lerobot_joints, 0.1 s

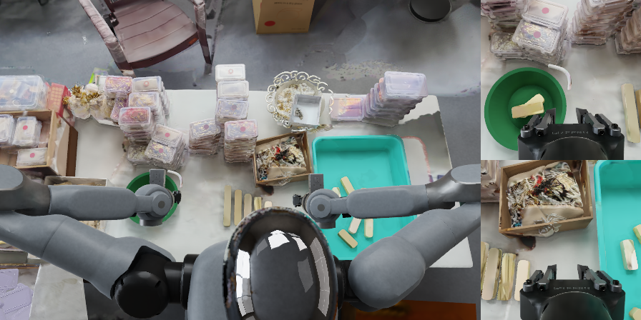R joints 13 35 -98 133 123 6 63, 290 -182 129, 32 1 -95, 1 -100 -1, 35. L joints 120 26 -35 -138 -127 -4 -45, 291 268 171, 34 0 -94, 0 -100 0, 35. Camera -19 49 1329, 35 -1 -94, 0 -100 1
{"right_j1.pos": 13.2, "right_j2.pos": 34.9, "right_j3.pos": -98.0, "right_j4.pos": 132.9, "right_j5.pos": 122.9, "right_j6.pos": 5.5, "right_j7.pos": 63.2, "right_grip.pos": 34, "left_j1.pos": 120.3, "left_j2.pos": 26.2, "left_j3.pos": -35.5, "left_j4.pos": -137.9, "left_j5.pos": -127.3, "left_j6.pos": -3.9, "left_j7.pos": -45.1, "left_grip.pos": 34}

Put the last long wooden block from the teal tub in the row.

{"right_j1.pos": 16.1, "right_j2.pos": 25.4, "right_j3.pos": -98.6, "right_j4.pos": 135.3, "right_j5.pos": 121.1, "right_j6.pos": -0.9, "right_j7.pos": 60.5, "right_grip.pos": 33, "left_j1.pos": 120.3, "left_j2.pos": 26.2, "left_j3.pos": -35.5, "left_j4.pos": -137.9, "left_j5.pos": -127.3, "left_j6.pos": -3.9, "left_j7.pos": -45.1, "left_grip.pos": 33}
